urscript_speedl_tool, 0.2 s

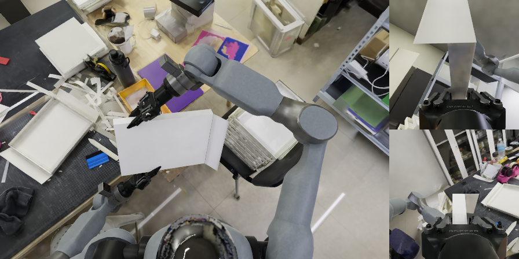R -220 759 339, -78 46 -43, -27 37 89, 28. L -158 983 263, 77 -47 43, 27 -37 -89, 28. Camera 1236, -2 92 38, 100 2 0

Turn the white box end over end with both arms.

speedl(in_tool([0.000, -0.005, 0.003, 0.02, 0.00, 0.00]), a=5) # right
rq_move(92) # right
speedl(in_tool([0.000, 0.000, 0.000, 0.00, 0.00, 0.00]), a=5) # left
rq_move(255) # left
